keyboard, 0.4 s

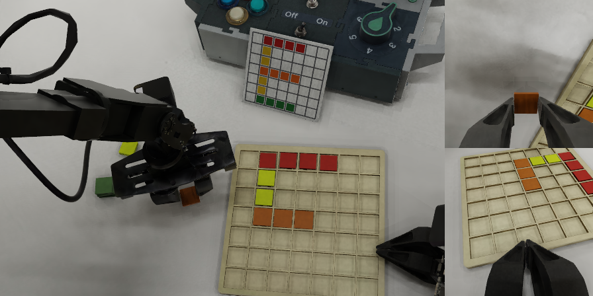R 110 711 183, -79 54 29, 35 1 94, 0. L -146 681 267, 0 100 0, 98 0 22, 22. Camera 729, -13 89 43, 99 14 0

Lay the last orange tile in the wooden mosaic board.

L> d59 r3 s11 e6 x10
